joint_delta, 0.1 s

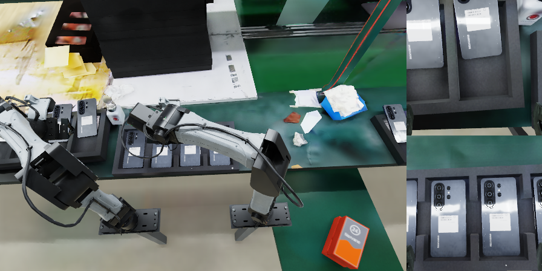R joints 62 97 90 -65 27 59, 243 60 205, 53 3 -85, -1 -100 -5, 97. L joints 49 91 85 -67 20 46, 268 451 201, 45 -2 -89, 0 -100 2, 98. Camera -157 -39 880, 49 0 -87, -4 -100 -2

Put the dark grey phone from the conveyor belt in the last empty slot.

R496502504451473491501 L500500500500500500501
